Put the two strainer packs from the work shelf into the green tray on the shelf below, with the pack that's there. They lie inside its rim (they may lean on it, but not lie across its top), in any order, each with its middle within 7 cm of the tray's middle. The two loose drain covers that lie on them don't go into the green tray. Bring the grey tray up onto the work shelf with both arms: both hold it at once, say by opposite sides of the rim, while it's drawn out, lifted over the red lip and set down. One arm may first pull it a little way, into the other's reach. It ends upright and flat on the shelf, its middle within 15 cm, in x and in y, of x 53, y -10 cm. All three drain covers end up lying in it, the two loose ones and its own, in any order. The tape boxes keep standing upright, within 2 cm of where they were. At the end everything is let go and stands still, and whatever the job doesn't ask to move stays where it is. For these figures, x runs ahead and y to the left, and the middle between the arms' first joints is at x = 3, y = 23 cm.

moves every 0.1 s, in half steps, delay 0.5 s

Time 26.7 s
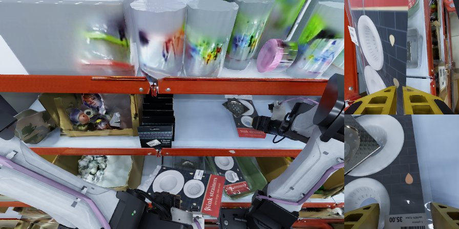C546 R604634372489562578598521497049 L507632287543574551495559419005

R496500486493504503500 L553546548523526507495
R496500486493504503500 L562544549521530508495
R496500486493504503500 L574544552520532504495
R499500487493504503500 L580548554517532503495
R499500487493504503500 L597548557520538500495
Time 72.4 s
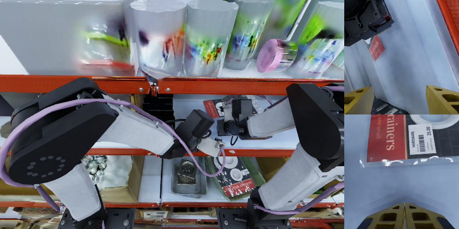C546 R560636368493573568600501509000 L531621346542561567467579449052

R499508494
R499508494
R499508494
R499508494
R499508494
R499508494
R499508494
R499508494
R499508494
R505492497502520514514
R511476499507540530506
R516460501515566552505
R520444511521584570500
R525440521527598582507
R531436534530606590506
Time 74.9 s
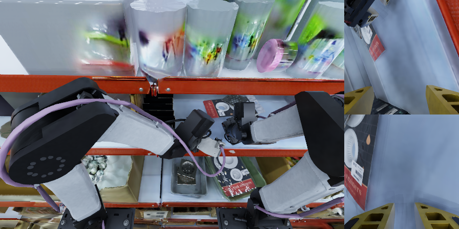C546 R567634364508572569532564430020 L531621346542561567467579449052

R516460543522512505500
R515458542521510503500
R515458542522508501500
R515458542522508499500
R514460540522506499500
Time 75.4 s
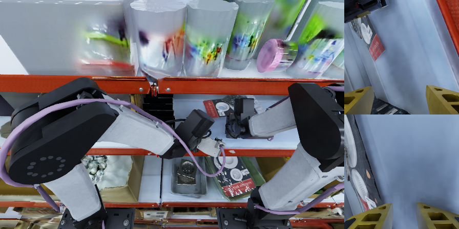C546 R570635368514571569491571430022 L531621346542561567467579449052

R510460535520504500500
R504464529518502501500
R500474520513500499500
R499482512508500498500
R499490507
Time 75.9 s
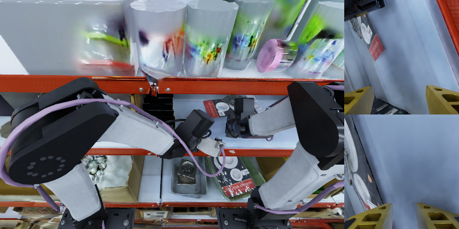C546 R571634369515570570487571431022 L531621346542561567467579449052

R499494503
R498496501
hold
hold
R501500506
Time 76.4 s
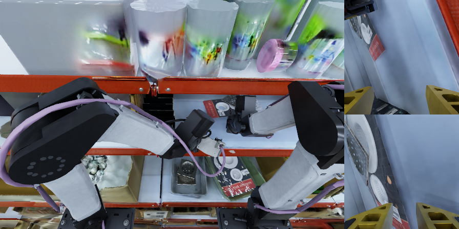C546 R572631373517565574486576437022 L531621346542561567467579449052

R503502512501498502500
R506512517
R508528518496496502500
R509538520492496502500
R506536522492496502500
R501524526494494501500
R500518524496494500500
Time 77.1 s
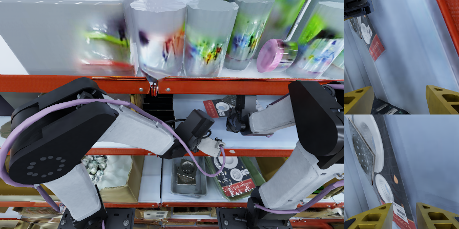C546 R573629375517563576486578439022 L531621346542561567467579449052

R499516522496494500500
R500518520494494501500
R500520515494494501500
R501522511494494501500
R497520503496494500500
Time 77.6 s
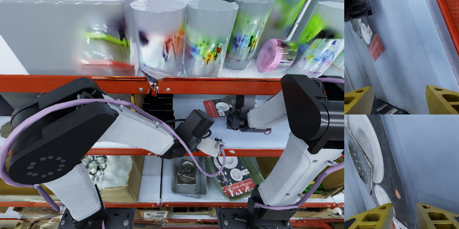C546 R575632380518564575485577438023 L531621346542561567467579449052

R495516503500494500500
R494518496500494500486
R493522490500494500486
R492530482497494499484
R490538474494494501493
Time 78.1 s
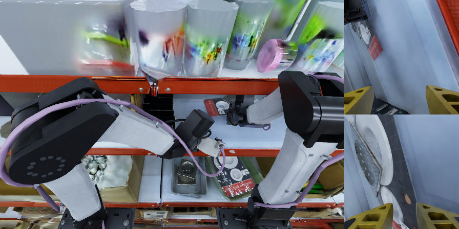C546 R576631385518563576485578439023 L531621346542561567467579449052

R492536477491494500500
R492530482491494500500
R492526486494494501500
R492528486494494501500
R492528486493494499500
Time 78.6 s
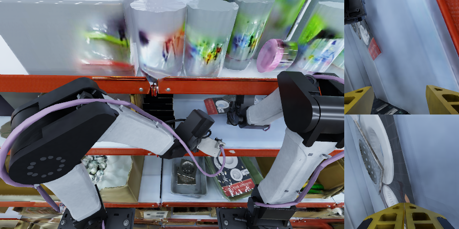C546 R576631385519560578485580442000 L531621346542561567467579449052

R492528486491494500500
R493526485491494500500
R496518491494496501500
R495510494
R497506497
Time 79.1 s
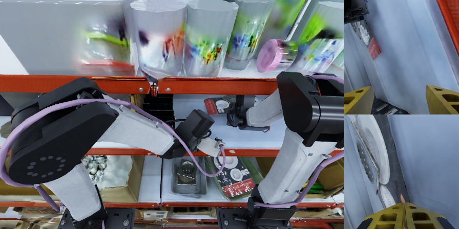C546 R576631385519560578485580442000 L531621346542561567467579449052

R499504498
hold
hold
hold
hold
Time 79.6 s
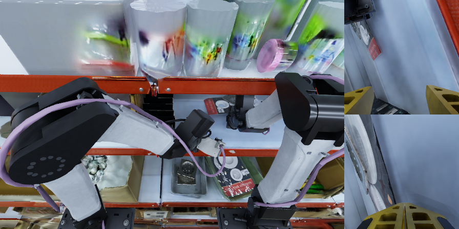C546 R575634383517562576486578439000 L531621346542561567467579449052

R502494490498490481514 L494500492500498500495
R502486481497480464506 L487500486500496500495
R499474470494468443509 L478498471500494500483
R494468459490462430500 L472494458500494500485
R484460465489454419522 L474486448502496499478
R479460474489450415517 L471484447502496499485
R478458486490448410525 L470488450502496499480
R479460488489448408517 L470490450502496499488
R476462496491448408525 L479490459502498499487
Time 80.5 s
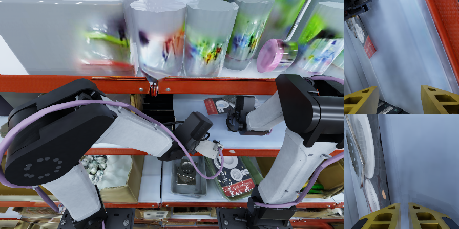C546 R575634380518562577505577436009 L529622344541562567466578448038

R474466501490448406517 L485490467502498499494
R468476508489450408525 L488492483
R463482515490450410517 L490496492
R458492524491458427521 L490498498
R457502531494466443513 L493498499
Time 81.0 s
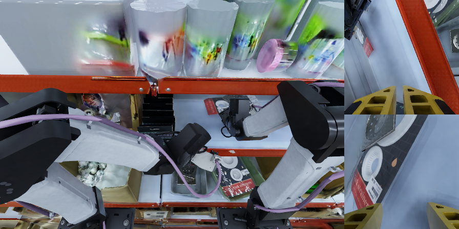C546 R569630375520559578561555443047 L525620333543562566466579448003

R463500548499478465509 L493498499
R469500558505486478500 L493498499
R483496563508494490500 L495496498
R491496557508498494500 L497496499
R500502539505502496500
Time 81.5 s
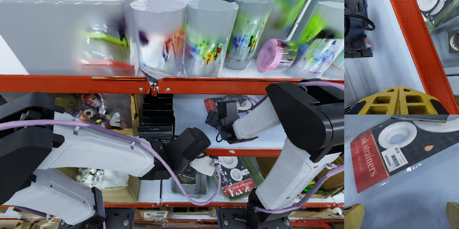C546 R560632374521559578594510468085 L524619330543561566467579448000

R505506526
R508506514
R507506506
R507506501
R507506501
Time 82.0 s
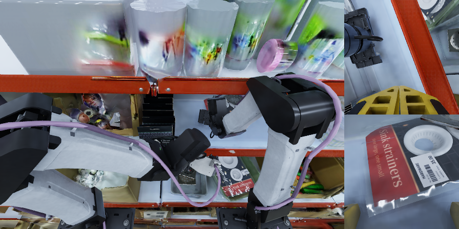C546 R555635383520557580597498477090 L523619330542561567467579449000

R507506501
R507506501
R507506501
R508506498
R507506497
R506506495
R506506495
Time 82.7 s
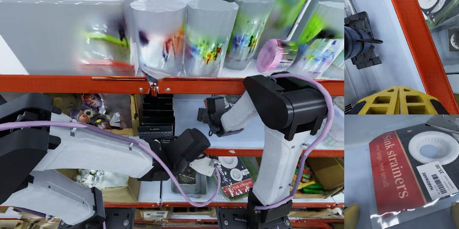C546 R554635386519555581597498478090 L523619330542561567467579449000

R505506496
R505506496
R503506497
R502506495
R502506495
R502504499498496501500
R503502501500492500500
R511498499500488500500
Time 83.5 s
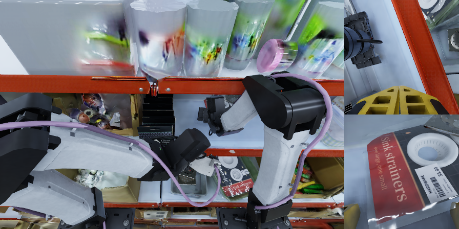C546 R555635387521555581597498477090 L523619330542561567467579449000

R514496498503482501500
R517498484503474501500
R518496472502470499500
R519498460499468498500
R517498455497466497500
R517500455497464497500
R515500456497462497500
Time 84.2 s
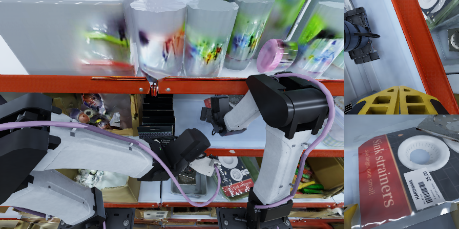C546 R559635387519554582598498478090 L523619330542561567467579449000

R516502458497462497500
R516504458497462497500
R521504460497468497500
R526504462497472499500
R525502469499480498500
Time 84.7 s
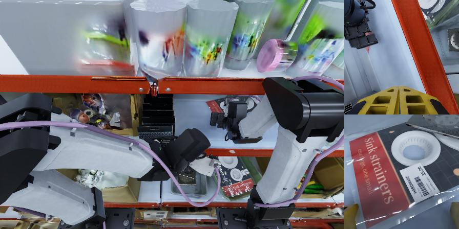C546 R567635380510555583599499489090 L523619330542561567467579449000

R523500474499488498500
R507500481498490496500
R496500486498490496500
R491500489498492496500
R488500488498492496500
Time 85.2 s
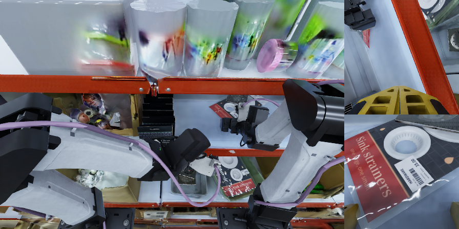C546 R577635374500555584600500500090 L523619330542561567467579449000

R489500490498492496500
R489500490498492496500
R489500490497494499500
R490502492
R491502495
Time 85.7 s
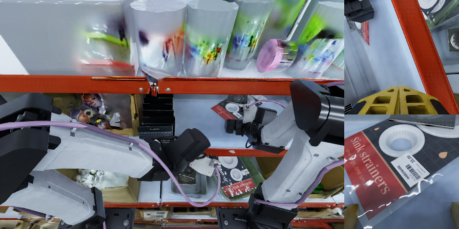C546 R580635373499555584600500501090 L523619330542561567467579449000

R495502498
R495502498
R495502498
R496502500
hold
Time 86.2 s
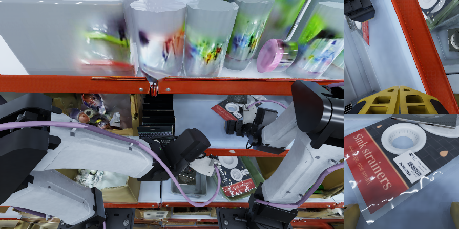C546 R580635372499555583600498503090 L523619330542561567467579449000

R497504495498490501500
R495506489498480501500
R510508484496478502500
R528508480496478500500
R544506482497482499500
R557506485497486497500
R561506490497488499500
R566508494497490499500
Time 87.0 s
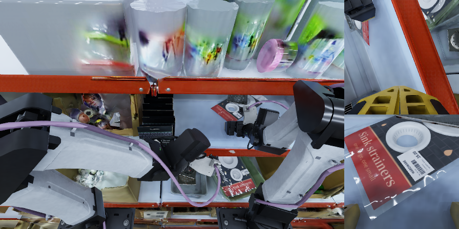C546 R579635371493555583600499509090 L523619330542561567467579449000

R566506500497490499500
R565506503498490501500
R565506508498492501500
R567506511498492501500
R568504515500494500500
